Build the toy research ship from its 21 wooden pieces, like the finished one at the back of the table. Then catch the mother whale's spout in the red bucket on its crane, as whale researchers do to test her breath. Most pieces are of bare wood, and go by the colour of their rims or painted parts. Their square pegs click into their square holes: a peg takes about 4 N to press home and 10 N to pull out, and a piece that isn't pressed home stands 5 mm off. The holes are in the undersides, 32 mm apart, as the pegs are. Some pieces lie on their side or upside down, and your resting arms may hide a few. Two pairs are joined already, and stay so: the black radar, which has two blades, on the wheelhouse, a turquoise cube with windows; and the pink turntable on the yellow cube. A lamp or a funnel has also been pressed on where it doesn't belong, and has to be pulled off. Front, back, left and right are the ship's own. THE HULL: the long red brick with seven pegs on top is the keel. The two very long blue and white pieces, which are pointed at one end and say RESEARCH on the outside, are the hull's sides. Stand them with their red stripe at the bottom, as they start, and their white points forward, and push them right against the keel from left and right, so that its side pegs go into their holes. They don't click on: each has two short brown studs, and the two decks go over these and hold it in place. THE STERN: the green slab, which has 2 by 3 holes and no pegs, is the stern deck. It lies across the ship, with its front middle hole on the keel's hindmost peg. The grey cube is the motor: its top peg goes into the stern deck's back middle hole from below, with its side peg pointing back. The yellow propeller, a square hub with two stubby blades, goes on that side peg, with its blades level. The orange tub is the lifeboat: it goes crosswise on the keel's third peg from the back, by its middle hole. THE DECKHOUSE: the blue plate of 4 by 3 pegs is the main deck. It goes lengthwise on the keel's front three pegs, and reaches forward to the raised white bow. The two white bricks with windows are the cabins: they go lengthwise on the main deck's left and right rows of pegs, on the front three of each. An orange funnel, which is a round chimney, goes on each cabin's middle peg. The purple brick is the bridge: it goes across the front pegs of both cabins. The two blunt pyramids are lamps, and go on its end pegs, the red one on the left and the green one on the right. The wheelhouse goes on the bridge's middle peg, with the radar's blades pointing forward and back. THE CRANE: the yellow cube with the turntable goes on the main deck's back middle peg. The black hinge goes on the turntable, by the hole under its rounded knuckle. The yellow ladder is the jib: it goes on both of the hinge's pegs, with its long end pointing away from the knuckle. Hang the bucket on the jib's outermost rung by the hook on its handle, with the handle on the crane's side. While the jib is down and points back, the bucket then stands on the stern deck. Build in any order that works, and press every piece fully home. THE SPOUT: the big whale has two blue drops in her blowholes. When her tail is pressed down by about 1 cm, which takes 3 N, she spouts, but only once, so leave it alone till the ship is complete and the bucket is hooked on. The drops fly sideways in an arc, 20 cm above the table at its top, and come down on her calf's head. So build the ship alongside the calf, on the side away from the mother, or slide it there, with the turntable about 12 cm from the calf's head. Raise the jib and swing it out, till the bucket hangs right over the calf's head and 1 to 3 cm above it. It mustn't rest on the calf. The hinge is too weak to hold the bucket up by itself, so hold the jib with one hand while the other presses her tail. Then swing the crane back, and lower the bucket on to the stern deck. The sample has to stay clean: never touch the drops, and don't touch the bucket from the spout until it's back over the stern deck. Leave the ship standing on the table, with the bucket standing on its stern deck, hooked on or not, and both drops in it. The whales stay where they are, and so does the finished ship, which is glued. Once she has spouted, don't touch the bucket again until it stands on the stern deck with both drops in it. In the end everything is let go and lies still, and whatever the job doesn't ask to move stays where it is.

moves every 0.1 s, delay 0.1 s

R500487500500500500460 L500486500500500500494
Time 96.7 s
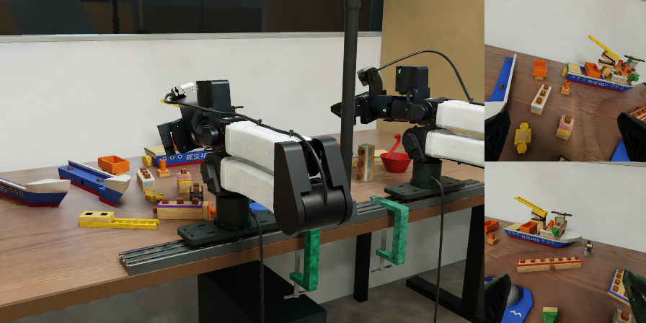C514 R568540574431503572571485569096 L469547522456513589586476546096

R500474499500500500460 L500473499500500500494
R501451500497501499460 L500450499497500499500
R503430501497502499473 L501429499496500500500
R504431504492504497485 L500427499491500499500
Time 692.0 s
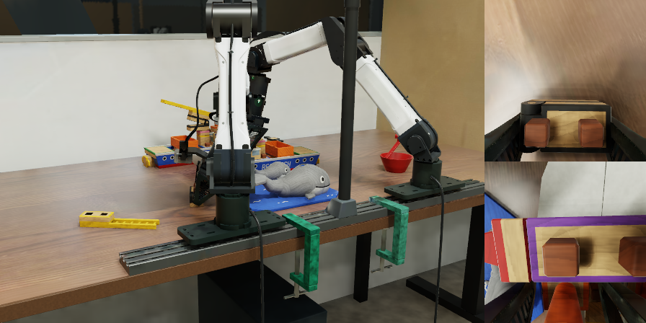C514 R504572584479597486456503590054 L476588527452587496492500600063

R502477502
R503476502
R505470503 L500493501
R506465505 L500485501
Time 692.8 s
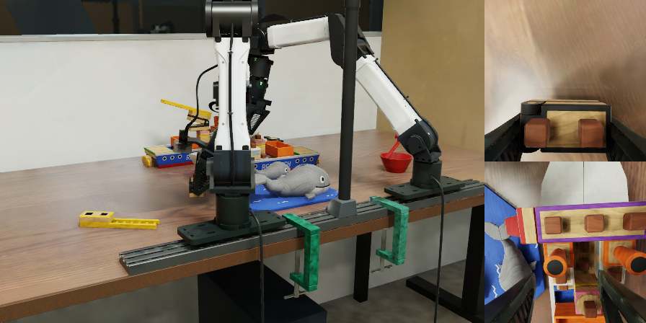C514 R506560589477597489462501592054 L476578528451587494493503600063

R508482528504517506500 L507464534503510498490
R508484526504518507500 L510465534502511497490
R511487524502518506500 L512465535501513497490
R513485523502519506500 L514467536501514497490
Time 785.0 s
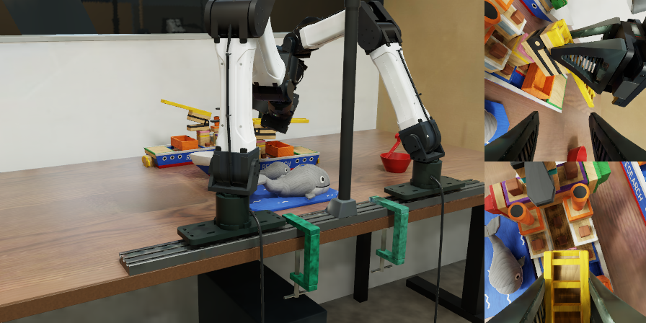C514 R517558598450585486480504598032 L528550576508543590539416537045

R527565480489500478490
R527564481489500478490
R527564481489501478490
R527564481489501478490
R527563481489501478490
R527564481489501478490
R527564481489501478490
R527564481489500478490
R527564481489501478490
R527564481489501479490
R527563480489501478490
R527565480489501478490
R500500500500500500490
hold
R503504498
R503505498
R503504498500500497490
R503505497501500496490
R503504497502500495490
R503504496503500495490
R504509496502501493490
R507514495501501492490
R509518494500501491490
R510522493499501489490
R512527491498501488490
R514531490497501487490
R516535489497501486490
R518539488496501484490
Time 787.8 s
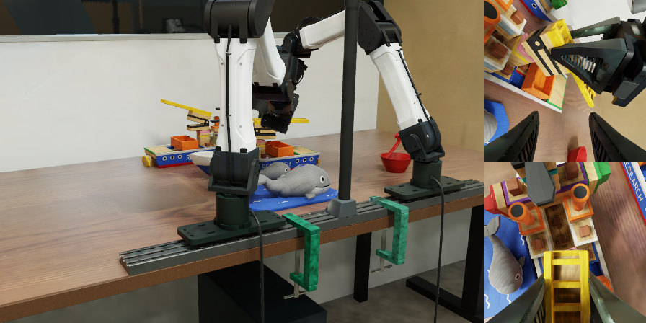C514 R517558598450585486479503598032 L528550576508543590539416537045

R517539489496501484490
R517538489496501485490
R513531491497501487490
R510524493499501489490
R507517494500501491490
R504510496501500494490
R503506496502500494490
R502502497502500495490
R502502497502500495490
R502502498503501495490
R502502498503501495490
R503502497502501495490
R503502497502501495490
R503502497502501495490
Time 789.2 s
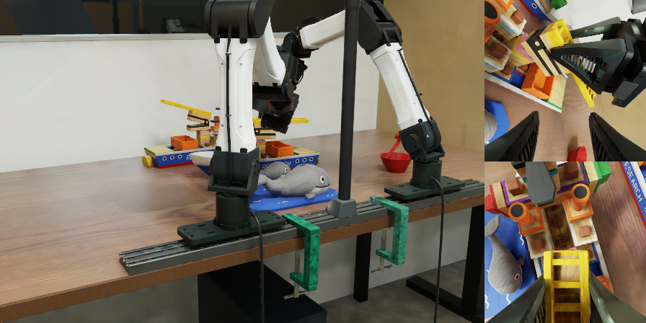C514 R517558598450585487479503598032 L528550576508543590539416537045

R503503497502501495490
R503503497502501495490
R503502497502499495490
R503501497502498494490
R502500498503496494490
R501500500503493495490
R501500500502491496490
R501500500502489496490
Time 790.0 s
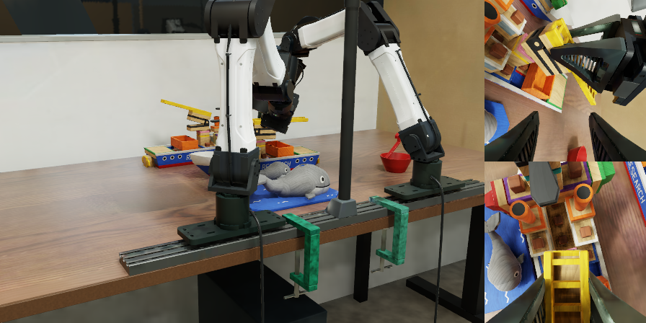C514 R516558598452587485475502597032 L528550576508543590539416537045

R502500500501488497490
R502500500501488497490
R502500500501489498490
R502500500500490498490
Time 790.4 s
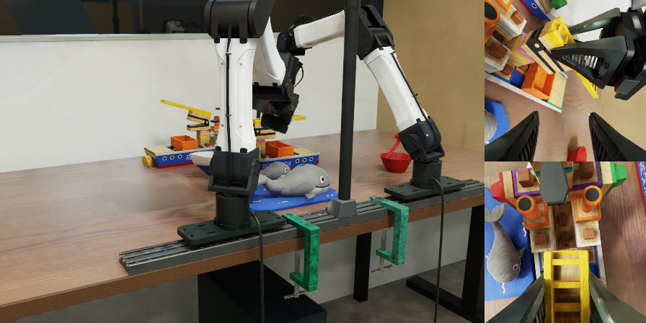C514 R516558598456588480462502593032 L528550576508543590539416537045

R502500500500494499490
R502500500500496499490
R502500499
R502500499
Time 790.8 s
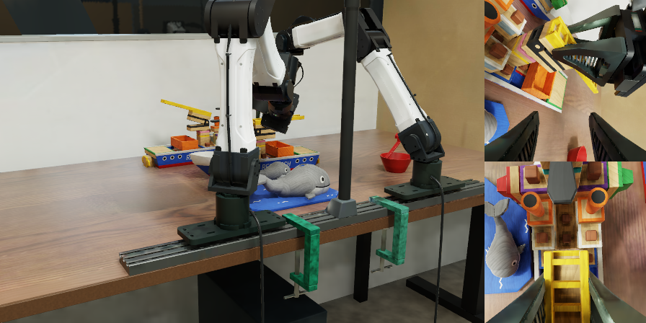C514 R516558598457587478457502590032 L528550576508543590539416537045

R502500499
R502500499
hold
hold
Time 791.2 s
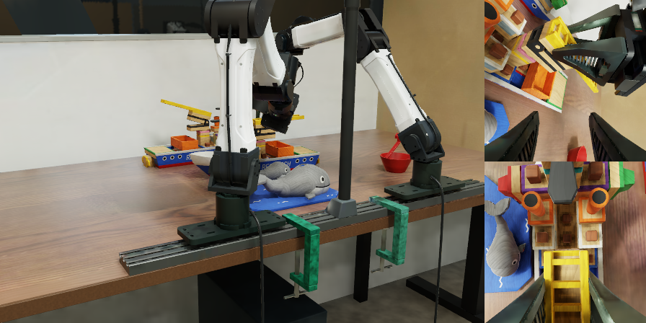C514 R516558598457587477456502590032 L528550576508543590539416537045

hold
hold
R500500502501501499528
R498499503501501499528
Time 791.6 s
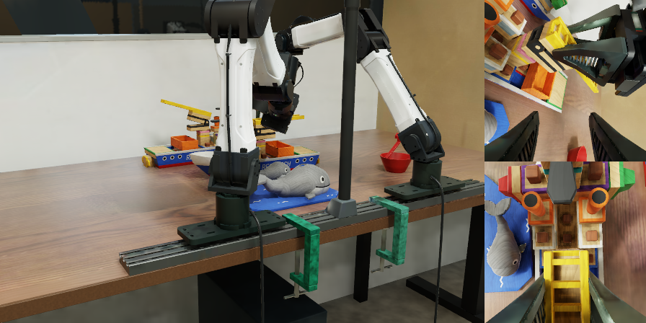C514 R517558598458588477456503590037 L528550576508543590539416537045

R495498506502501500516
R493495507503501502500
R494488508504501503500
R496484508503500503500
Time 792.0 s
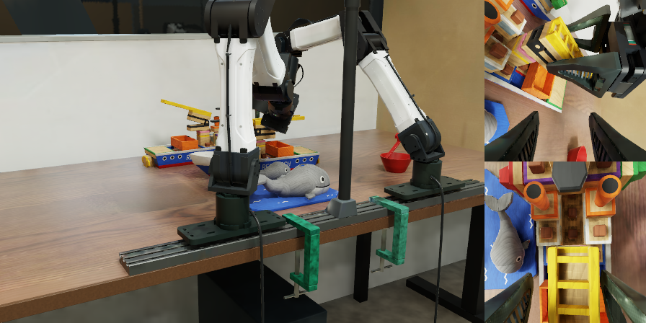C514 R518560597461589475457507590058 L528550576508543590539416537045

R496481510504500503500
R497482511504500504500
R499481512504500504500
R500479512504500504500
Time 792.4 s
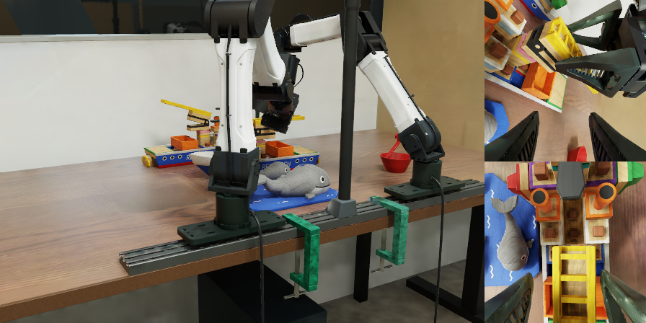C514 R518556597462589473457508590058 L528550576508543590539416537045

R504474516505500505500
R508470518505501505500
R517470524504505504500
R524473528504508503500
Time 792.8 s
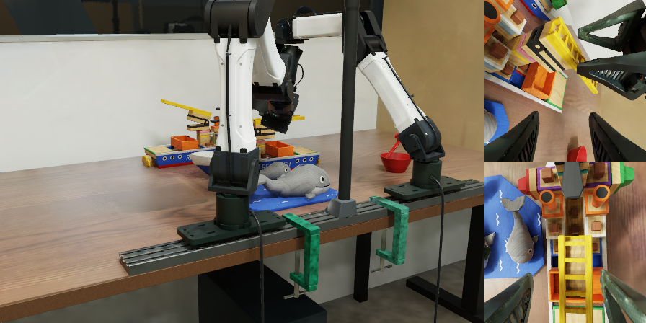C514 R521550599462589474458509590058 L528550576508543590539416537045

R523479527503509502500
R526486528502511501500
R528491529502514501500
R531495529501515500500
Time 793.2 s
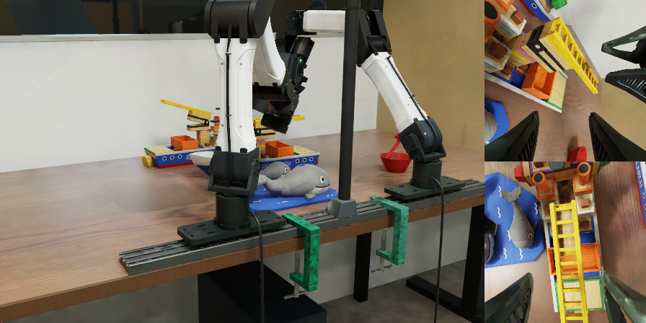C514 R530545605461589476467511594058 L528550576508543590539416537045

R536498526500518499500
R538499524500519498500
R534496520501518498500
R535488520503519499470
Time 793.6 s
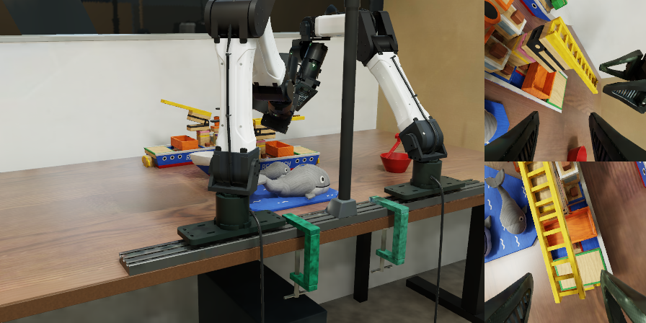C514 R542550612462589476484519597058 L528550576508543590539416537045

R537485518503519500470
R534484517504518500486
R536486516504519500500
R538487514503519499500
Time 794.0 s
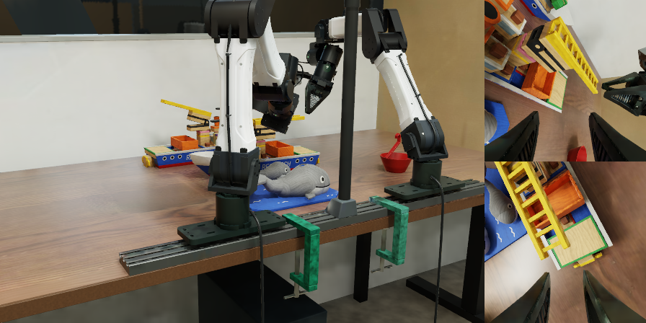C514 R555552616462590480505524597029 L528550576508543590539416537045

R534486512503517499500
R537486512504519499500
R539487509503520498500
R535486508504518499500
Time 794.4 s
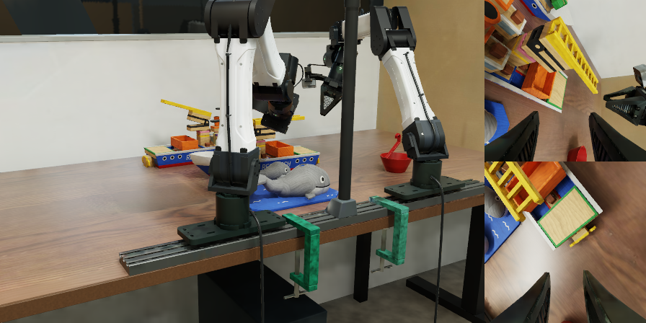C514 R566553617462591482524529593029 L528550576508543590539416537045

R537486508504519498500
R539487506503520498500
R534487505504517498500
R537487504504518498500
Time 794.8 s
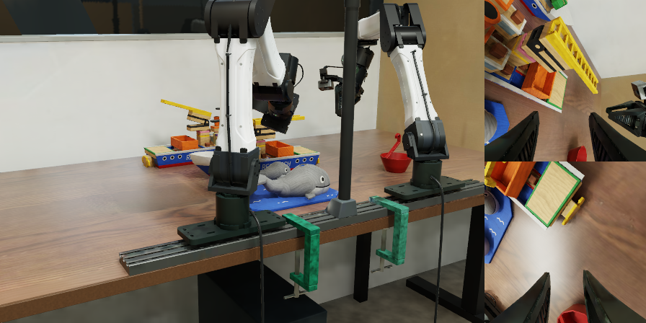C514 R577554617462591484539532586029 L528550576508543590539416537045

R539488502503520498500
R534488502504517498500
R536489501503519498500
R538489498503520497500
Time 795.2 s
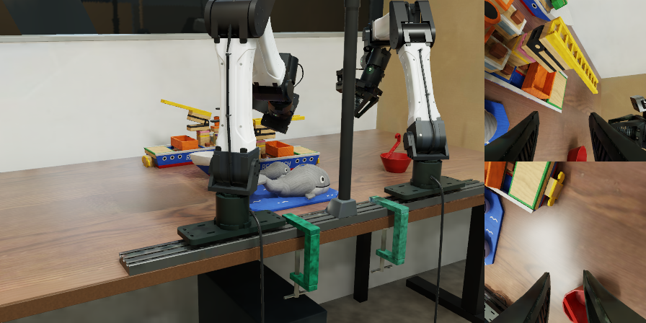C514 R588555616462591486555534576029 L528550576508543590539416537045

R532489499504517497500
R535489497503519497500
R537491495502520497500
R531491496503517497500
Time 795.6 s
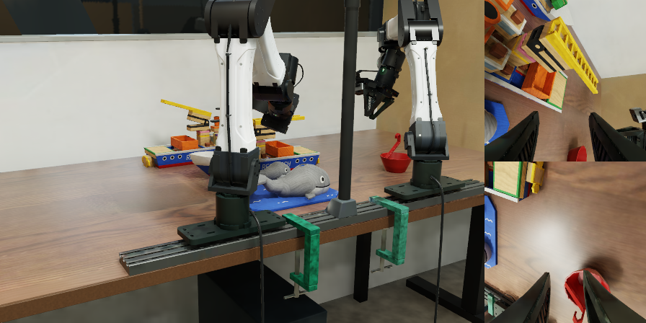C514 R598555613462592488568537563029 L528550576508543590539416537045

R533491494503519496500
R535492491503520496500
R529491493503517497500
R532493491503519496500
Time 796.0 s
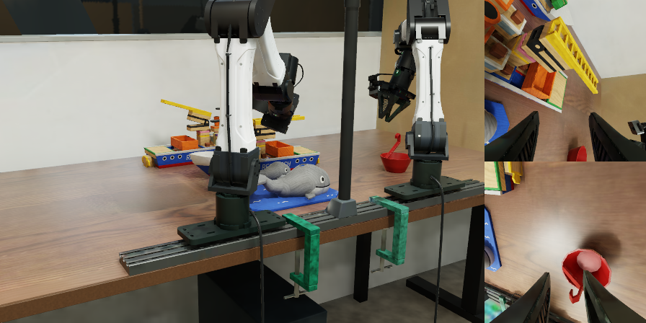C514 R608556609462592490580538547029 L528550576508543590539416537045

R533495487502520496500
R527494490502516496500
R529497490502518496500
R530503486501520496500
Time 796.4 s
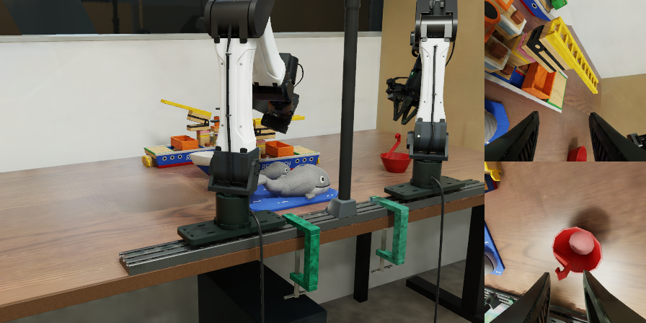C514 R617557604462592492587539530029 L528550576508543590539416537045

R525501488502517496500
R523508490503515495500
R517514494504512495500
R515517492503511496500
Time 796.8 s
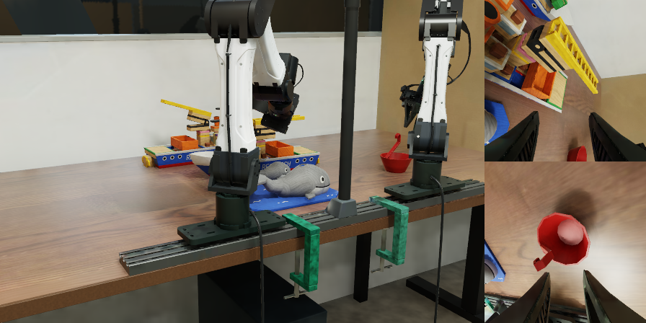C514 R623562599462592494591539514029 L528550576508543590539416537045

R514513493503510497500
R510509497504507496500
R506507501505505496500
R504505503506503496500
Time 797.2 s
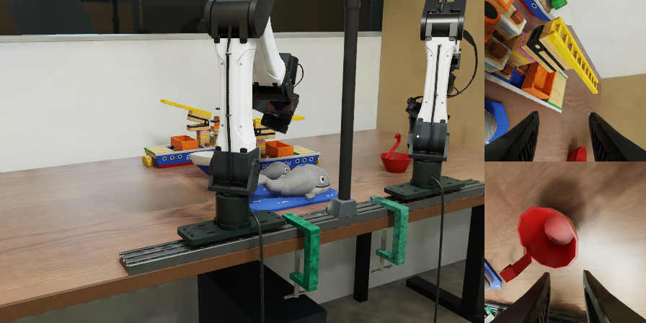C514 R625570596462592494592538505029 L528550576508543590539416537045

R504503503506503497500
R503502503505502497500
R503502504505502497500
R503503504506502497500
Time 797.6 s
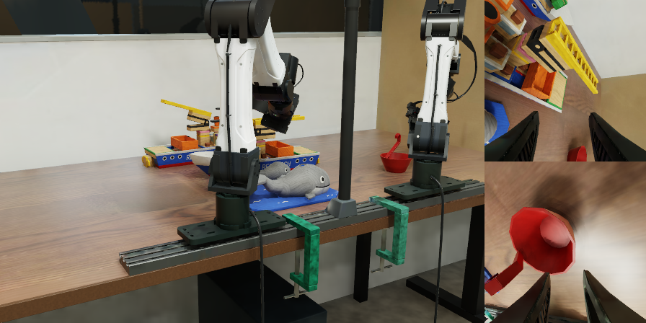C514 R625573595462592494592538504029 L528550576508543590539416537045

R503504504505502497500
R503501503505502497500
R504498505505502497500
R504497505505502497500
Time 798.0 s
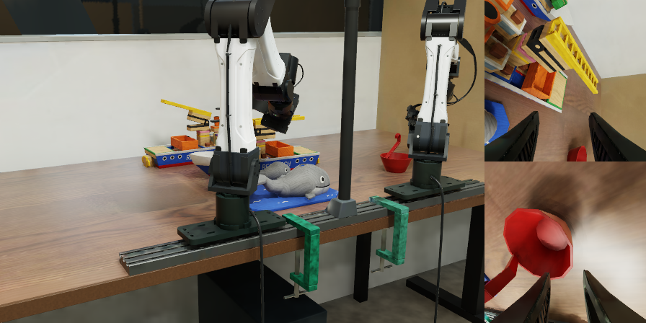C514 R625575595462592495592538503029 L528550576508543590539416537045

R504496505505502497500
R504496505505502497500
R504496505506501497500
R504495504505501498500
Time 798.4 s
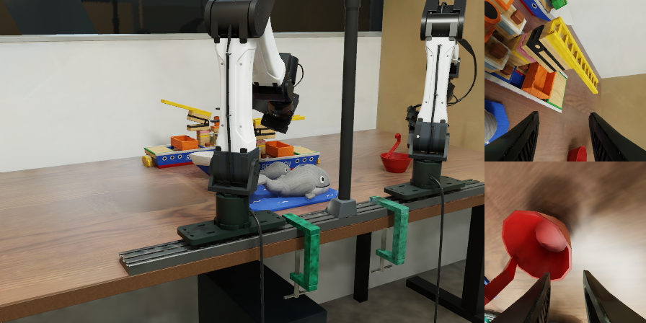C514 R625575595463593496593537503029 L528550576508543590539416537045

R503494503504501498500
R501496502
hold
hold
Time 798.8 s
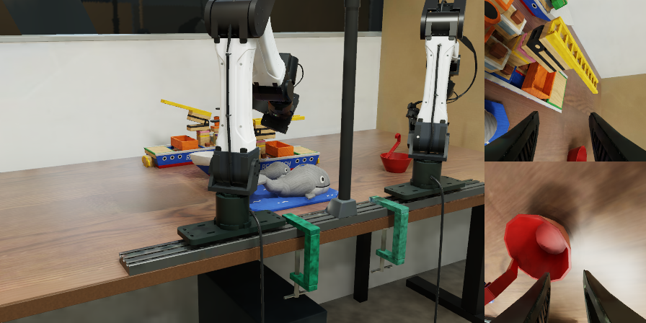C514 R625574596465594500593535504029 L528550576508543590539416537045

hold
hold
R499508501500499501500
R498515502
R497517501
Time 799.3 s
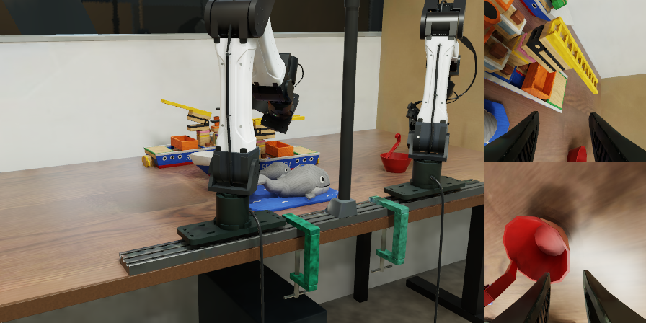C514 R626575597465594501594535504029 L528550576508543590539416537045

R495518499497499502500
R494519497496499503500
R493519497496499503500
R493516497496499503500
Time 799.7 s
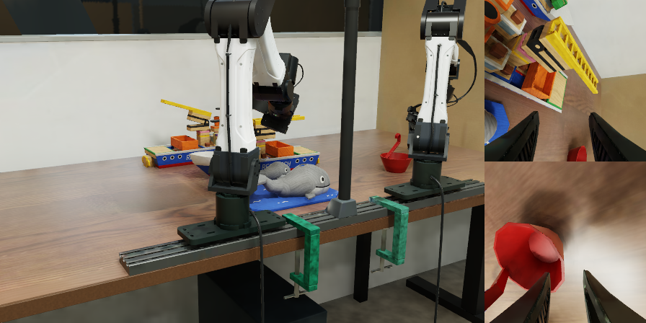C514 R626578597466594503594534505029 L528550576508543590539416537045

R492515498496499503500
R491515498497499503500
R490517497497499503500
R490517497496499503500
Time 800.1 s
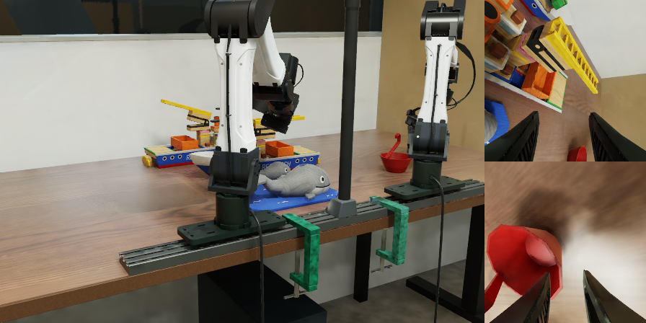C514 R625580597466594503594534505029 L528550576508543590539416537045

R491514497496499503500
R492511498496499503500
R494509498497499503500
R494509498497499503500
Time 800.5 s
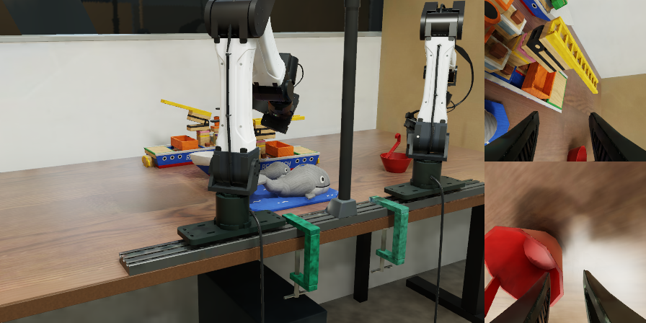C514 R625582597466594502594534505029 L528550576508543590539416537045

R494509498497499503500
R494509498497499503500
R494507499498499502500
R496503500
R498501500
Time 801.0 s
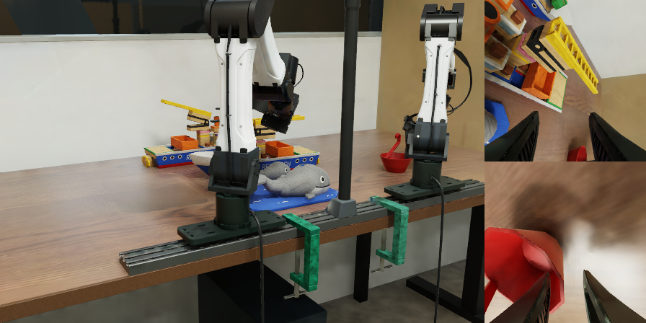C514 R623584597464593500593535505029 L528550576508543590539416537045

hold
hold
hold
hold
R500500500499500500472
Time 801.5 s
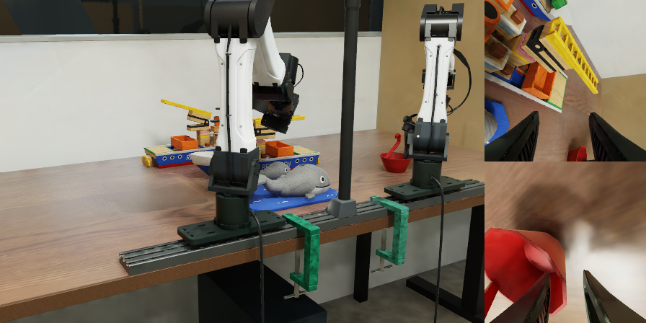C514 R623584597464593500593536505029 L528550576508543590539416537045

R500500500500500500472
R500500500500500500492
hold
hold
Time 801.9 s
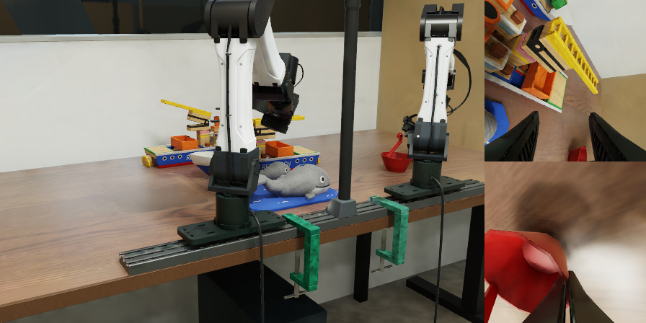C514 R623584597464593499593536505004 L528550576508543590539416537045

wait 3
R501492500 L501501501500501502500
R501484501 L503501503501502504500
R497472507 L506503506502505509500
R495461516503501498497 L509504508503508513500
R486461528505503496497 L511505509503510516500
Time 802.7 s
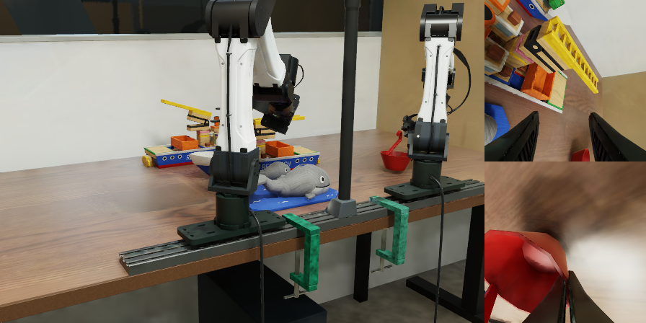C514 R621581595462592495592538503004 L528551577508542590544417535045

R478465532506504496497 L511503509503510517500
R472468533506505496497 L512501510503510517500
R481473524505506498497 L510497509504508512500
R478475523504507499497 L510496509504508512500
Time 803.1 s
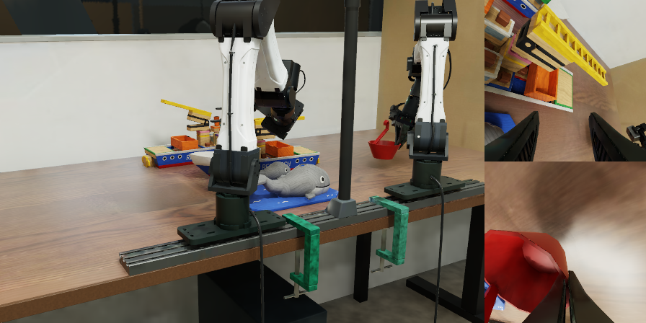C514 R614575603465594496594535504004 L530554579509542590559424529045

R474476524504507499497 L510497509504508512500
R465475528504506499497 L512499511504509514500
R473479523504506500497 L510498509504507511500
R473481520503507500497 L510498509504508512500
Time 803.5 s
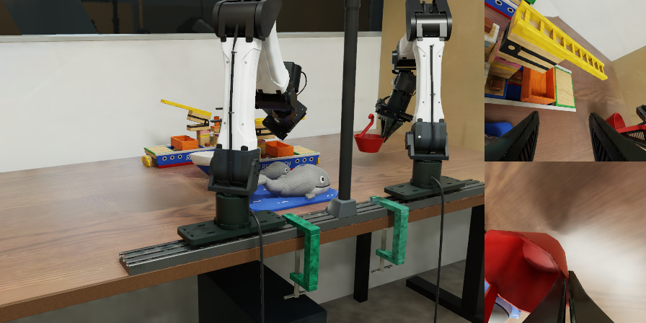C514 R604571609466594499594534501004 L532555581511541591569431523045

R470483518502507501497 L511498509505508513500
R462482521502506501497 L512499510505509514500
R471485518502506501497 L510499508504507511500
R471486516502506501497 L510499508504507512500
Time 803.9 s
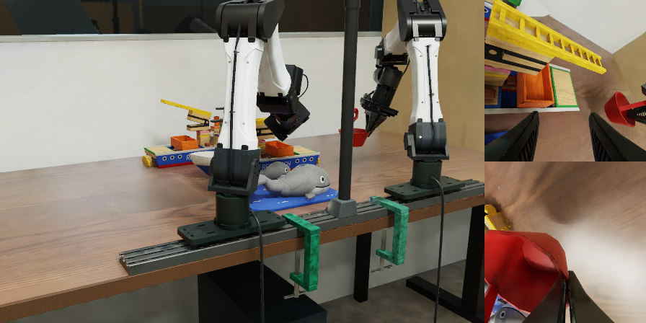C514 R594568613466594500594534498004 L534556582513540591578439515045

R468486515502507502497 L511498509505508512500
R460484517503506502497 L512499510505509514500
R468485515503505502497 L510499508504507512500
R468488511503506502497 L511500508505508512500
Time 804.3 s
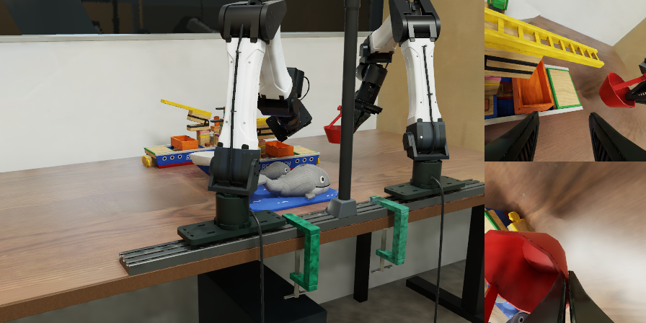C514 R581566615466594500594534495004 L536557584515539591586450507045

R465491509503506502497 L512499509506508513500
R461492507502505502497 L513501509505509515500
R473493505501504502497 L510501507504507511500
R480497504502504502497 L510499507505507511500
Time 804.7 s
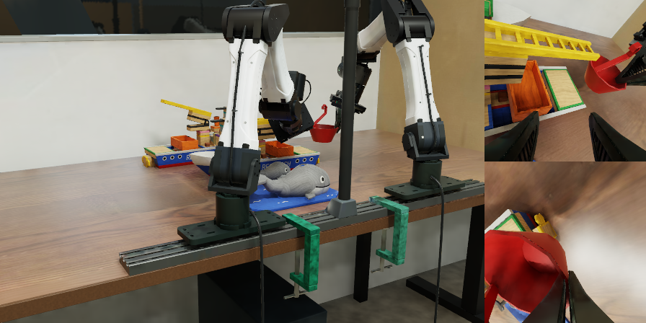C514 R570566615465594501593535492004 L538559586517537591592460499045

R483499504503504501497 L510499508505507511500
R482502498502502501497 L510501508504507512500
R486505493 L510500507504506510500
R491503495 L509498506504505508500
